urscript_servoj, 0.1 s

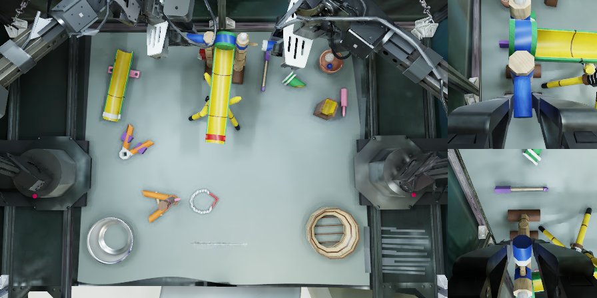R joints -45 7 0 9 67 141, 293 -119 185, 7 27 -96, -99 14 -3, 22. L joints 51 14 0 140 -58 -105, 314 66 184, -5 -66 -75, -99 12 -4, 17. Camera 3 -2 854, 7 0 -100, 0 -100 0
servoj([-0.7925, 0.1307, 0.0079, 0.1597, 1.1769, 2.4682]) # right
rq_move(165) # right
servoj([0.8909, 0.2427, -0.0036, 2.4395, -1.0099, -1.8326]) # left
rq_move(185) # left

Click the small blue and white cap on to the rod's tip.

servoj([-0.7860, 0.1538, -0.0135, 0.1615, 1.1721, 2.4598]) # right
rq_move(255) # right
servoj([0.8901, 0.2508, -0.0091, 2.4493, -1.0220, -1.8375]) # left
rq_move(242) # left
